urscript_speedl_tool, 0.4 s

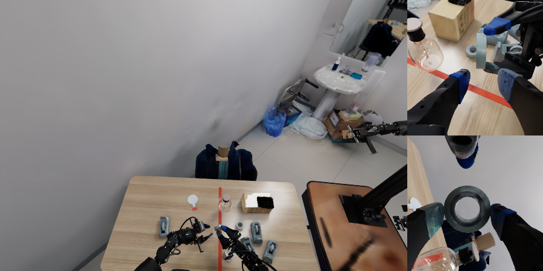R 78 1079 342, -73 -22 65, 40 -91 14, 47. L 29 1060 332, 86 38 33, 35 0 -94, 30. Camera 1278, 0 73 69, 100 1 0

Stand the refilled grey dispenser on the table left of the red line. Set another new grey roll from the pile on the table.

speedl(in_tool([0.000, 0.000, 0.000, 0.00, 0.00, 0.00]), a=5) # right
rq_move(243) # right
speedl(in_tool([-0.003, -0.005, 0.033, 0.01, 0.00, -0.01]), a=5) # left
rq_move(176) # left
